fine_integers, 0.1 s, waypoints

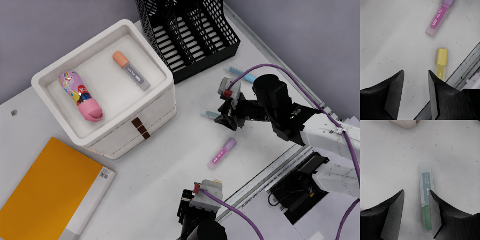R 309 -218 61, 66 50 -55, 53 -84 -13, 36. L 164 -19 112, 51 -60 -61, -77 -64 -1, 36. Camera 211 0 753, 22 -16 -96, -60 -80 -1
30926,-21815,6139,-24063,-6089,-12268,3574,16365,-1865,11155,22926,-10816,11365,3641

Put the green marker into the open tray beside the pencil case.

32579,-22021,7149,-23456,-7190,-14062,3616,14476,-4853,9948,21702,-11119,11204,3618
